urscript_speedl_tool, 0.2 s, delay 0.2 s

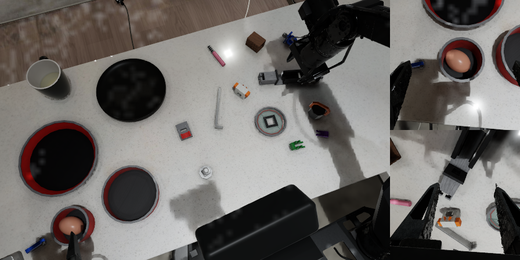R 268 628 382, -11 98 18, 45 20 -87, 55. L -286 561 -53, -32 62 71, 91 0 42, 101. Camera 718, 0 95 32, 100 0 0

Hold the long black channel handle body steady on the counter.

speedl(in_tool([0.025, -0.025, 0.024, -0.32, 0.08, 0.59]), a=5) # right
rq_move(120) # right
speedl(in_tool([0.000, 0.000, 0.000, 0.00, 0.00, 0.00]), a=5) # left
rq_move(0) # left
